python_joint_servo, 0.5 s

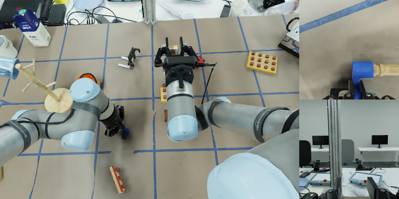R joints 112 -58 116 -239 -112 0, 616 -83 300, 100 1 -1, 1 -100 0, 43. L joints -98 -103 -126 -43 80 -79, 408 133 33, -7 -17 -98, 94 -33 -1, 10. Camera 177 -20 802, 42 4 -91, -2 -100 -5
right.servo_j([1.957, -1.006, 2.027, -4.171, -1.952, -0.008])
right.gripper.move(0.043)
left.servo_j([-1.712, -1.797, -2.203, -0.749, 1.391, -1.370])
left.gripper.move(0.010)

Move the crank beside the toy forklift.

left.servo_j([-1.717, -1.813, -2.208, -0.727, 1.396, -1.379])
left.gripper.move(0.000)
